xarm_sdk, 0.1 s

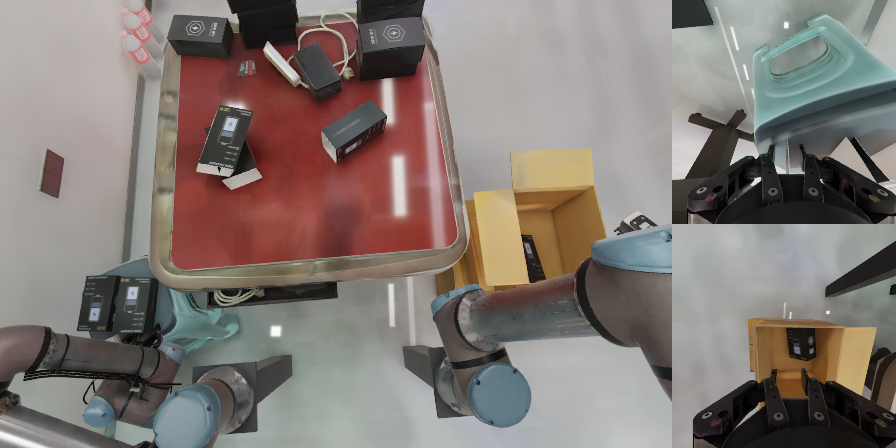R 283 -727 56, 23 -1 -97, 4 100 0, 40. L 195 633 -211, 70 -1 -71, 8 100 6, 40. Camera 145 -33 1008, 28 2 -96, -8 -100 -4
right.set_servo_cartesian([283.2, -727.2, 56.3, -180.0, 13.0, 177.6])
right.set_gripper_position(391)
left.set_servo_cartesian([194.6, 633.1, -211.1, 175.0, 44.6, 172.1])
left.set_gripper_position(390)

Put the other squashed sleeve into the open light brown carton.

right.set_servo_cartesian([286.8, -715.3, 58.0, -180.0, 13.1, 177.6])
right.set_gripper_position(385)
left.set_servo_cartesian([187.2, 634.0, -202.2, 175.0, 44.6, 172.2])
left.set_gripper_position(391)
